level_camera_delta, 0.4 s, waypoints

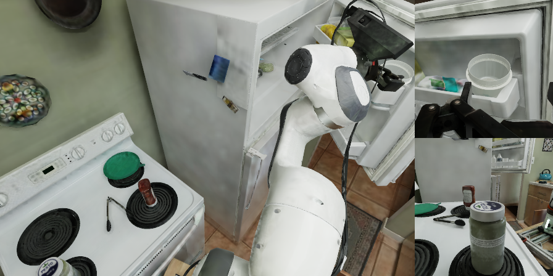R 470 292 558, 87 24 42, 37 22 -90, 88. Camera 965, -2 70 72, 100 2 0

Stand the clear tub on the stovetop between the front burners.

R521502532499501504482
